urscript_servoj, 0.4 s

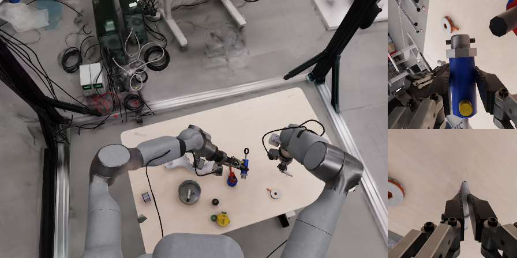R joints 44 67 -141 68 81 -25 -38, 510 -392 45, -8 -19 -98, 89 -45 1, 11. L joints -15 -79 83 -61 50 -37 -18, 484 -205 109, -11 -82 -56, 38 48 -79, 26. Camera 35 15 1315, 46 1 -89, 6 -100 2
servoj([0.7618, 1.1618, -2.4593, 1.1885, 1.4107, -0.4343, -0.6566]) # right
rq_move(227) # right
servoj([-0.2552, -1.3703, 1.4502, -1.0706, 0.8723, -0.6394, -0.3182]) # left
rq_move(189) # left

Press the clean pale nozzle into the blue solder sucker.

servoj([0.8648, 1.2398, -2.5345, 1.3800, 1.2532, -0.3352, -0.5713]) # right
rq_move(255) # right
rq_move(255) # left
